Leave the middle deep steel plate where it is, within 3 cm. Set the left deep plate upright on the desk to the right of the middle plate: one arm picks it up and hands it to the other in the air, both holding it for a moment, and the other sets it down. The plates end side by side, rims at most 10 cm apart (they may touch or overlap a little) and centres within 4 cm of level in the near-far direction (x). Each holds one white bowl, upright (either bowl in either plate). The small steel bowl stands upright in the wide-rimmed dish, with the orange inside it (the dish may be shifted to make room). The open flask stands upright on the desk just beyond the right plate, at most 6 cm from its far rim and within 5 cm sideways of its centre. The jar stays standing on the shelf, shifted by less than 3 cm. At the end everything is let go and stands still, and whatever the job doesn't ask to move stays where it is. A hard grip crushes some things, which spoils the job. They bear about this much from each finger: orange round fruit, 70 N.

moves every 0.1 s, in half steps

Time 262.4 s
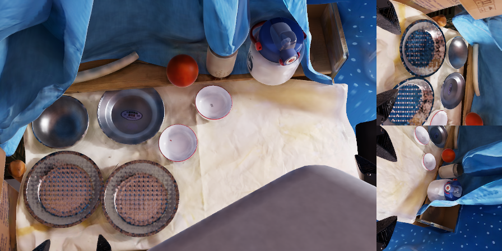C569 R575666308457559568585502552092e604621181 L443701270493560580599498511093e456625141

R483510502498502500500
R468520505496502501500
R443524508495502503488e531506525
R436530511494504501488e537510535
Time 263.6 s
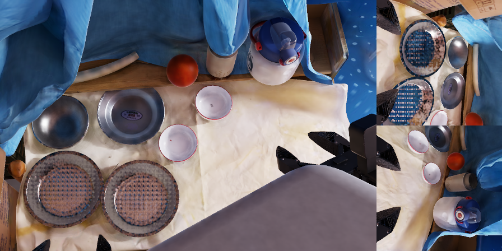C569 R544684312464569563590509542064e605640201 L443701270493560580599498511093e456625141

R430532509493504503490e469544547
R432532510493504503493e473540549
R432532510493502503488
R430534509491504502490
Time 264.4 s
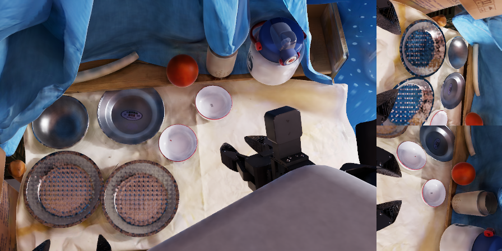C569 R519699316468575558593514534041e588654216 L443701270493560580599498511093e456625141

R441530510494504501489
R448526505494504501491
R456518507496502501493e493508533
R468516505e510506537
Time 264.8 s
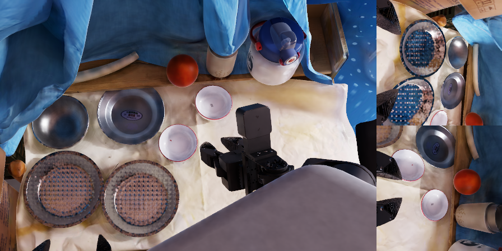C569 R510704317469577556594515531031e582656221 L443701270493560580599498511093e456625141

R476516505498500500500
R477512501
R481508502e509502524
R487506503498502500500e518500531
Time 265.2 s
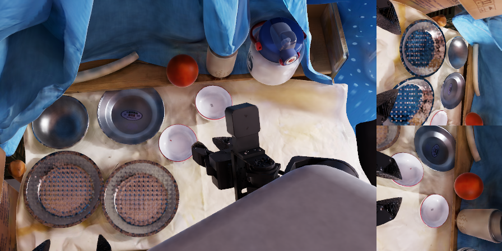C569 R506705318469577556594516530031e583657225 L443701270493560580599498511093e456625141

R491508502
R489504502
R489506502
R489506502498500500500e515500526
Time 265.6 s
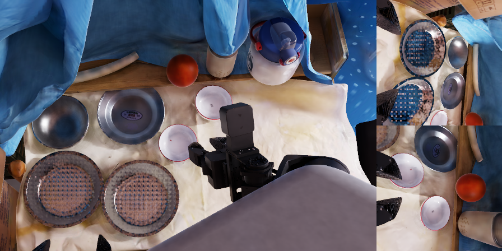C569 R504707318470578555594516530031e583657228 L443701270493560580599498511093e456625141

R491504502e522498531
R497502503
hold
hold
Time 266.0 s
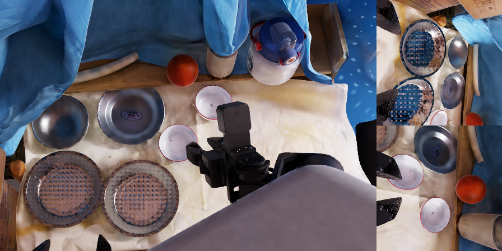C569 R503707318470578555594516529031e586657232 L443701270493560580599498511093e456625141

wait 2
R496514509
R492526517
R490536526
R485542530e500500539
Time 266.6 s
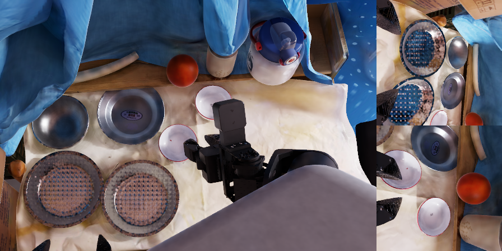C569 R502712321470578554594516530031e585657234 L443701270493560580599498511093e456625141

R486536526e504498540
R490528516
R494512509500500500469
R499504504500500500469
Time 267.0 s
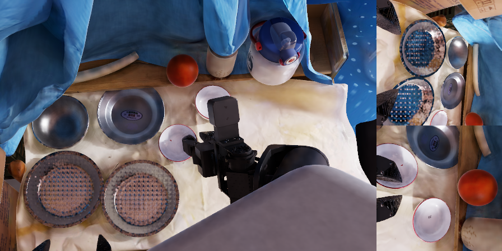C569 R500717325470578554594516529014e585657239 L443701270493560580599498511093e456625141

R498500502500500500478
hold
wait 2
R500486500
R500474500
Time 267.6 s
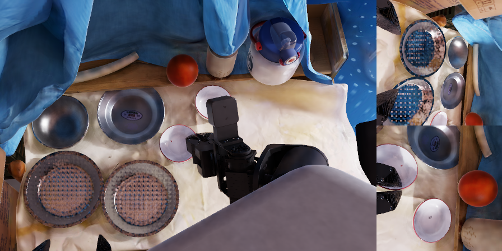C569 R500717325470579554594515530005e585657240 L443701270493560580599498511093e456625141

R499454504e511496515
R499444506e510496521
R498448508
R499458506
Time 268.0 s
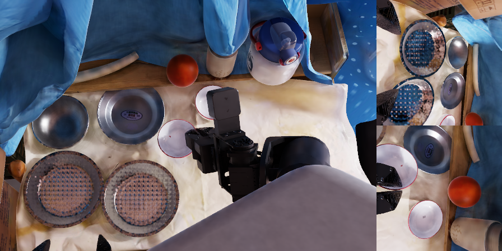C569 R500708324470579554594515530005e586657242 L443701270493560580599498511093e456625141

R501478504
R499490504
R502496502
R502496502
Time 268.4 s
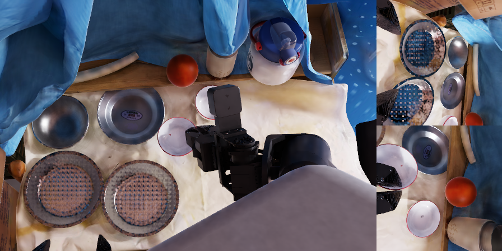C569 R500706325470578554594516530005e585657242 L443701270493560580599498511093e456625141

R502496502
R500500502
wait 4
R488498487500496500496 L498502500498508508500
R479498473498490500496 L498502500497514516500
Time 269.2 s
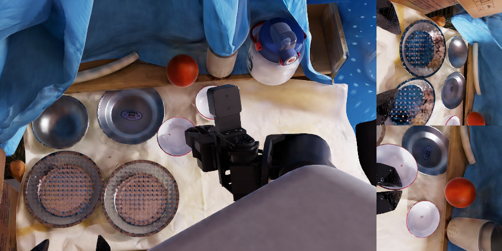C569 R499706324469579554594516531005e585657242 L442701270493560580600502507093e454625141

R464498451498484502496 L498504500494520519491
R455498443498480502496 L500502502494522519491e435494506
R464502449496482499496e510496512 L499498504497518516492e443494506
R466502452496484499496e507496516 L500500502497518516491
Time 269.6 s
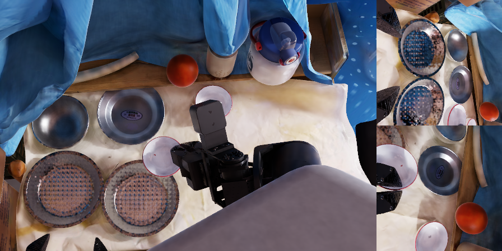C569 R491705314463579548589517541005e586657243 L442702270496563578599515494084e444624142

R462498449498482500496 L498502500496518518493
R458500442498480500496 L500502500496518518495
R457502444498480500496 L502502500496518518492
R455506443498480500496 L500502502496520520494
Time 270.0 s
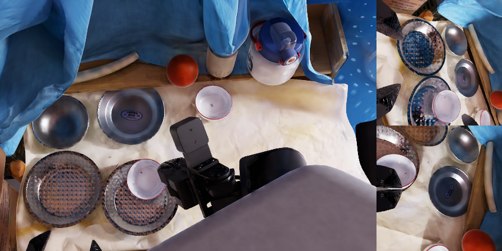C569 R484705305458580542584517551000e585657244 L441702270496564577595526483077e437623143

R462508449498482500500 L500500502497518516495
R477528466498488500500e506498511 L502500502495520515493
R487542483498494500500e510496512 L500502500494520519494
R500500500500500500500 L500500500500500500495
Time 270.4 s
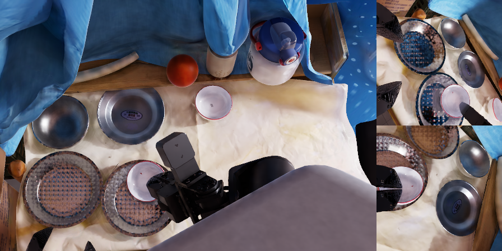C569 R478710298454581537580519558000e584657246 L440703270498567574588536469069e429622146

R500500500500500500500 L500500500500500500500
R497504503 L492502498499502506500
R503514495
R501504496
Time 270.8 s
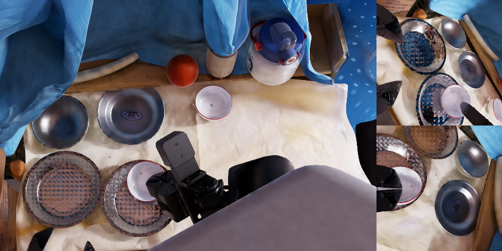C569 R478709298454580538580519557000e584657246 L440703269498567574588537469067e429622146

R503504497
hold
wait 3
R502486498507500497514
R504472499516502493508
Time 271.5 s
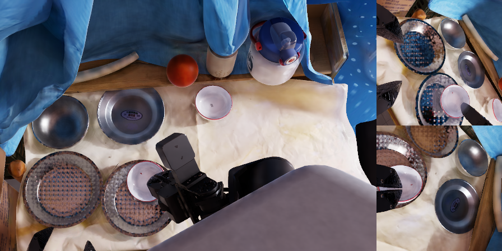C569 R479708299456580541580515558004e585657246 L440703270498567574588537469067e429622146

R508474500523502491514
R514484501524502491509
R521498509527502489516
R524510511527502488512
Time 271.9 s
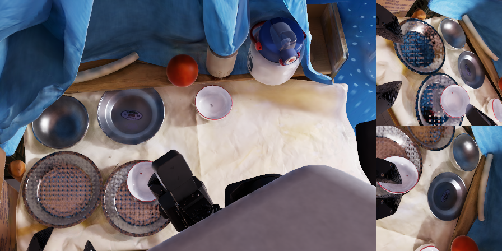C569 R483705301463573557582498557019e586656244 L440703270498567574588537469067e429622146

R510526512516500491509
R497538512505500497500
R495524513
R493516513
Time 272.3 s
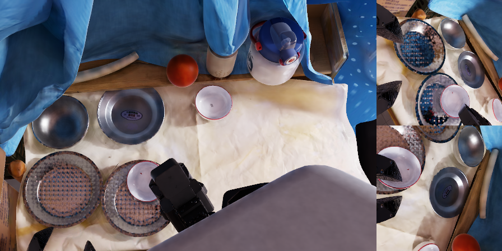C569 R483711303465571561582493556025e587656244 L440703270498567574588537469067e429622146

R488514516
R493510513
R497502505502500500475
R498498502502500500475
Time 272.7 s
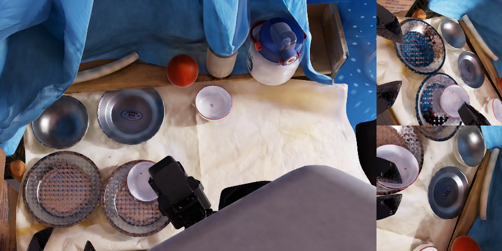C569 R482713305464571561582493556018e586657245 L440703270498567574588537469067e429622146

R498498502500500500483
R500500502500500500495
R500500502500500500495
R500498502500500500495
R500488498
R499480496
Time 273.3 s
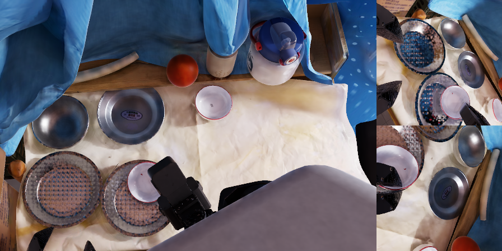C569 R482712304465571561582492557006e586657245 L440703270498567574588537469067e429622146

R495472495
R496472491
R495482493
R497494497
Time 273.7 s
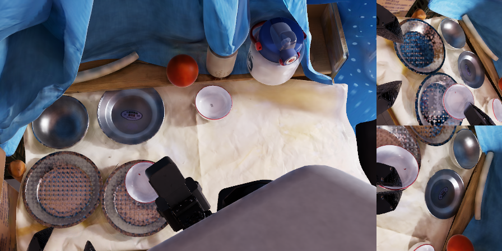C569 R481708303464571561582492557006e585657245 L440703270498567574588537469067e428622146

hold
hold
R496498491489500504495 L498502500498508508500
R494496482476500507495 L498502500495516515500
R490492479469502510495 L498502500494522519492
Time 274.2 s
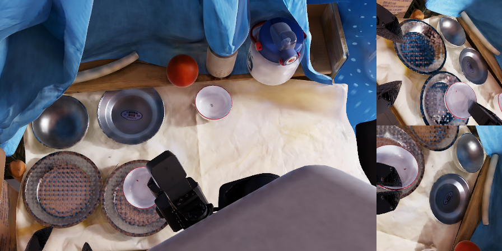C569 R480708300462577552582502558006e584657245 L439703270498568573582543462066e424621148

R490494479467502511495 L500502500495524521492
R492512482469502512495 L498506498493526523488
R494528489476502509495 L502504498493524521492
R498526489483502504495e505498515 L502502500497516516495
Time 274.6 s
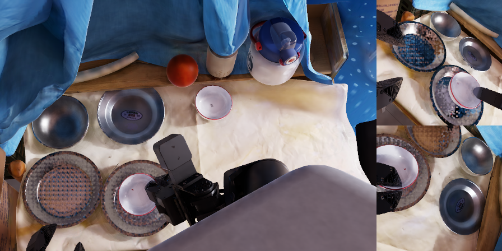C569 R478711296457583536582519555006e582657245 L438704270498571571567553448055e415618153

R499522496492500500495e509496516 L505504497495514511493
R501520504 L502504498495514511494
R500520500 L500500500496512509495
R500516498 L500502498496508507500
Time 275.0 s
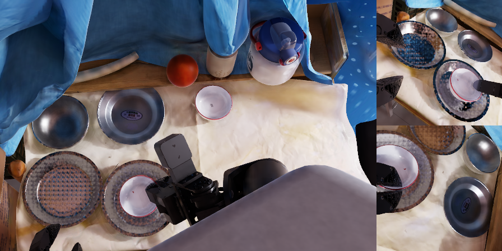C569 R478715296457583534582520554006e583657247 L438704269499573569558557441049e410617157

R500514498 L500502500498508508500
R500508498
R500502498500500500517e510496512 L498504498495512511495
R498500498502500500517e512496513 L497504497493520521495
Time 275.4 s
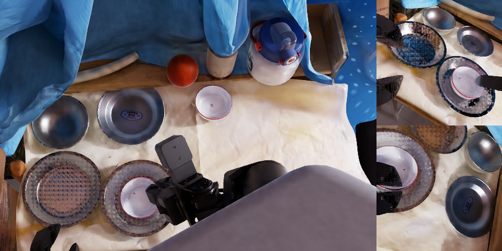C569 R478716296457583534582520554007e584657247 L437705269498574568551559438048e408617159

R500500500502500500514 L500502498493526523491
R500500498500500500506 L503506497493526523493
L498506498493526523490
L499508496491526523493
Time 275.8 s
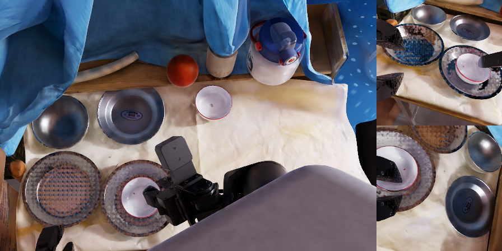C569 R479716296457583535582520554021e584656248 L437705269497576564525563426037e400615168

L497508495493522521492
L499508496494520519495
Re506496511 L499508494496510509500
Re506496511 L498504498
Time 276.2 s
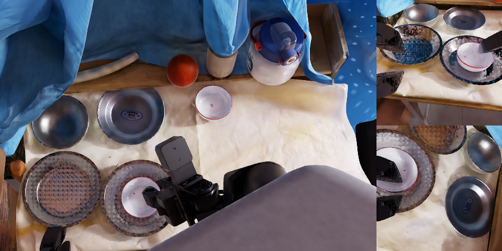C569 R478716296456583535582520554021e585656249 L436705269496578563510563423031e397614172

L499504496
L498504498
hold
hold
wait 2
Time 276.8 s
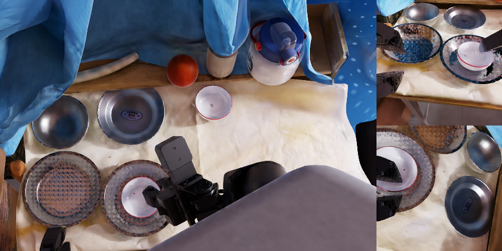C569 R478716296457583535582520554021e585656249 L436706269496578563511563423031e397614172

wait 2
R505482497
R508464493
R509452506498508510500
R513454517494516519500
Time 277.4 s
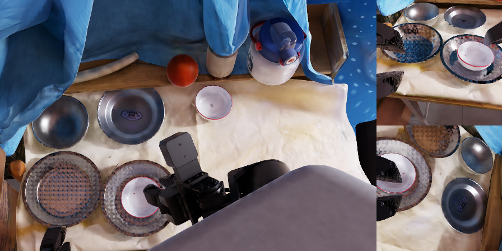C569 R480709296454582535583524551021e587656248 L436706269496578563511563423031e397614172

R516474528491522523500
R512492531489524524500
R511506533489526524500
R511510533489526522500
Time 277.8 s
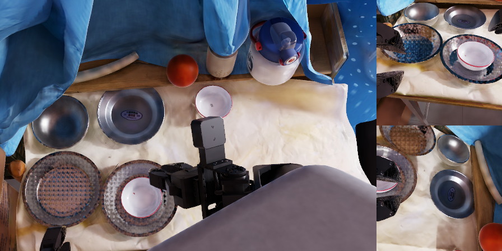C569 R481706303446575538584543534021e592655242 L436706269496578563511563423031e397614172

R511514533489524522500
R507510534489524524500
R509510533489526524500
R509510533489526524500
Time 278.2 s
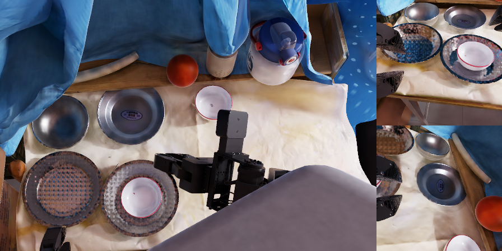C569 R482707310441569543580557518021e592655237 L436706269496578563511563423031e397614172

R510512531489524524500
R509510535489524524500
R509510535489526522500
R507510532489524522500
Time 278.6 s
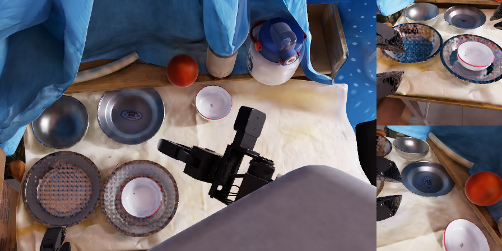C569 R483709318437561549569573498021e589656231 L436706269496578563511563423031e397614172

R504508517493514515500
R509508516495512511500e503500503
R504504519495514513500e505500505
R503508515494512511500
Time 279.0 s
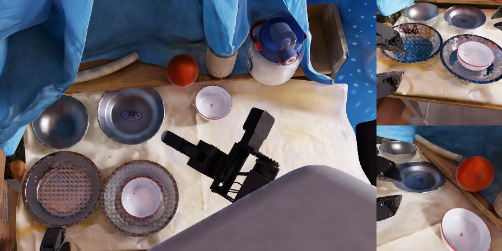C569 R484710322437557553561579488021e589656231 L436706269496578563511563423031e397614172

R499502512496510509500
R500500508499506506500
R503502505497504505505e508498510
R502502509496506507505e510498512
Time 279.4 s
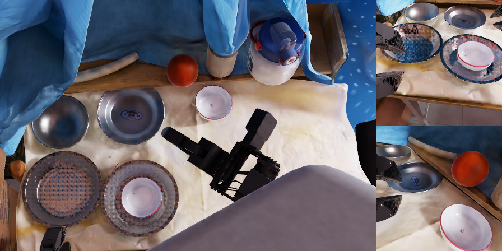C569 R484710324437555555556581483023e588656231 L436706269496578563511563423031e397614172

R500502510499506506500
R498502508498506508500
R498502508498506508500
R503502505
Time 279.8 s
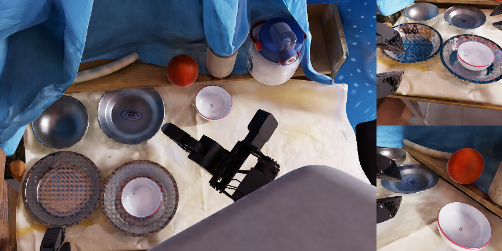C569 R484710326436552557551584481025e588656231 L436706269496578563511563423031e397614172

Re507498508
Re508498508
hold
hold
